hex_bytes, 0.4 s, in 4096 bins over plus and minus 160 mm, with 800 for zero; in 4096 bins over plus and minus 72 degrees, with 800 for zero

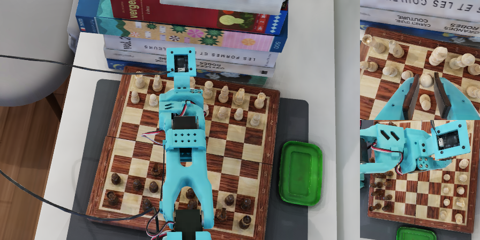R 27 732 362, -1 72 69, 100 0 2, 11. Camera 831, 2 92 39, 100 -2 0

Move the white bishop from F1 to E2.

7C482381D7F07F3812FFF
